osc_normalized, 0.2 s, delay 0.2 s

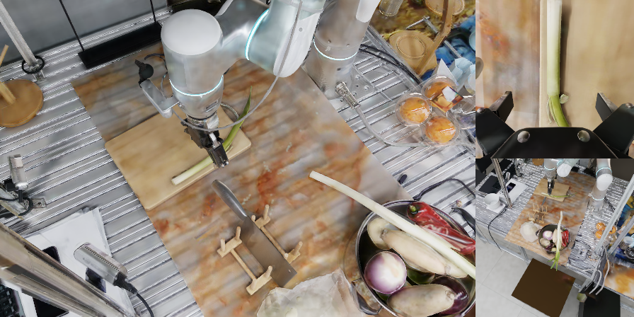R 446 93 74, -1 0 -100, 18 -98 0, 95. Camera 623 546 990, -24 -39 -89, -88 48 2

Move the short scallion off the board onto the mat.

[0.002, 0.000, -0.019, 0.002, -0.004, -0.003, -0.16]
